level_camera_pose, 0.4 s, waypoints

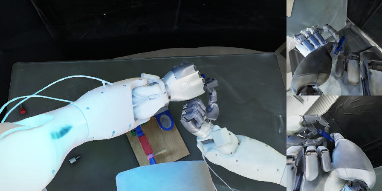R 175 709 280, 9 -80 59, 99 -1 -17, 28, tips -42 -77 198, -38 -111 197, -20 -77 98, -1 -80 91, 17 -86 81. L 176 693 281, 49 75 44, 70 -65 31, 13, tips -42 87 192, -42 109 193, -20 75 101, 1 78 94, 18 84 83. Camera 1037, 0 94 33, 100 0 0
R544677320509420559599499483028t500500500i500500500m500500500r500500500l500500500 L544673320549575544570435531013t500500500i500500500m500500500r500500500l500500500

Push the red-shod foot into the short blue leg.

R544675322509420559599499483030 L544673320550575545570435531000
